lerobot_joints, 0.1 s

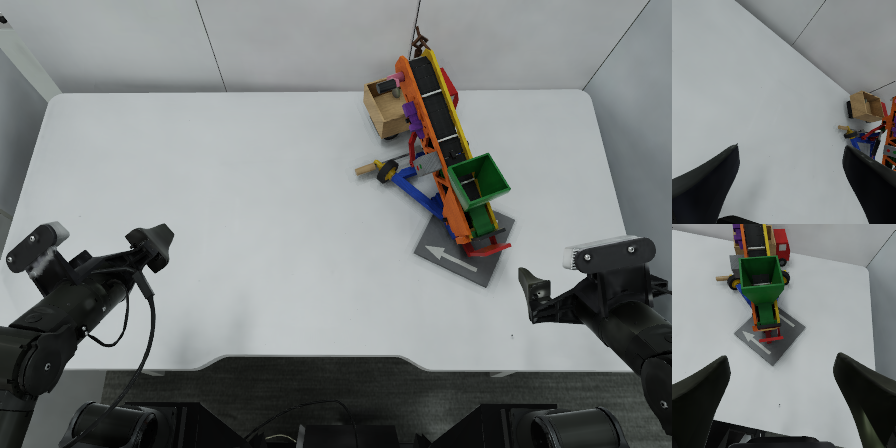R joints 9 36 -37 -1 51 -7, 196 -279 260, 71 10 -70, 21 -98 7, 89. L joints -8 38 -38 -2 46 -41, 216 265 270, 73 -13 -67, 33 -80 50, 90. Camera 2 -3 847, 40 2 -92, 1 -100 -2
{"right_j1.pos": 8.8, "right_j2.pos": 35.6, "right_j3.pos": -37.0, "right_j4.pos": -0.7, "right_j5.pos": 50.7, "right_j6.pos": -6.7, "right_grip.pos": 90, "left_j1.pos": -7.6, "left_j2.pos": 38.3, "left_j3.pos": -38.1, "left_j4.pos": -1.8, "left_j5.pos": 45.7, "left_j6.pos": -40.7, "left_grip.pos": 90}

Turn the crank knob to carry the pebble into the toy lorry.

{"right_j1.pos": 8.8, "right_j2.pos": 35.6, "right_j3.pos": -37.0, "right_j4.pos": -0.7, "right_j5.pos": 50.7, "right_j6.pos": -6.7, "right_grip.pos": 90, "left_j1.pos": -6.3, "left_j2.pos": 36.7, "left_j3.pos": -37.4, "left_j4.pos": -2.4, "left_j5.pos": 48.7, "left_j6.pos": -38.4, "left_grip.pos": 90}
